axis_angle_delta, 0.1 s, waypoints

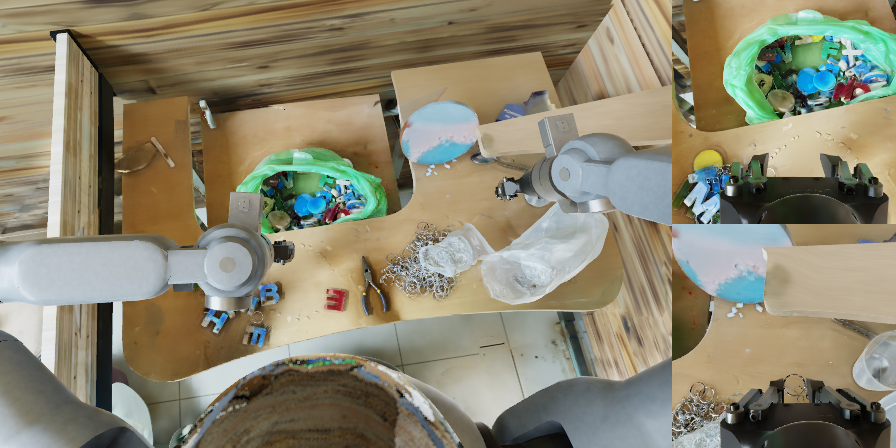R 435 -368 186, 31 2 -95, 12 -99 1, 24. L 348 97 186, 33 -5 -94, -13 -99 1, 56. Camera 94 -8 1001, 34 -2 -94, -7 -100 0

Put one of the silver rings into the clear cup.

right position: 0.9 -3.1 0.2; rotation: 0.16 -0.38 -0.91 5.5; gripper: 1.3
left position: -2.3 -2.4 -1.0; rotation: 0.32 0.88 -0.35 2.2; gripper: 5.5
